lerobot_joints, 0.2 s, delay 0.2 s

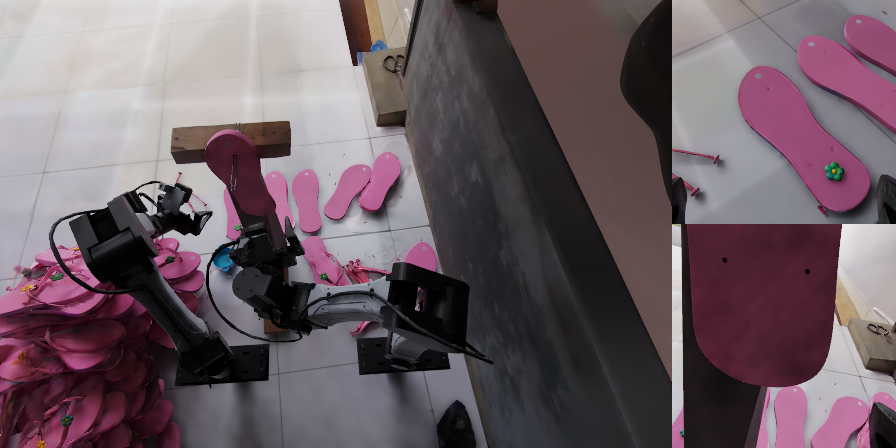R joints 74 86 39 30 66 4, 246 83 389, 99 12 -12, 14 -97 18, 94. L joints 31 124 61 5 48 48, 435 330 175, 69 -44 -57, -53 -85 1, 95. Camera -112 -48 1089, 46 -3 -89, -6 -100 0
{"right_j1.pos": 73.7, "right_j2.pos": 85.7, "right_j3.pos": 39.2, "right_j4.pos": 30.1, "right_j5.pos": 66.0, "right_j6.pos": 4.5, "right_grip.pos": 95, "left_j1.pos": 31.3, "left_j2.pos": 124.0, "left_j3.pos": 61.3, "left_j4.pos": 5.4, "left_j5.pos": 47.5, "left_j6.pos": 48.3, "left_grip.pos": 97}

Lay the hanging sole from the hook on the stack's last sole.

{"right_j1.pos": 74.4, "right_j2.pos": 93.5, "right_j3.pos": 44.2, "right_j4.pos": 54.4, "right_j5.pos": 72.3, "right_j6.pos": -14.4, "right_grip.pos": 96, "left_j1.pos": 31.3, "left_j2.pos": 124.0, "left_j3.pos": 61.3, "left_j4.pos": 5.4, "left_j5.pos": 47.5, "left_j6.pos": 48.3, "left_grip.pos": 98}
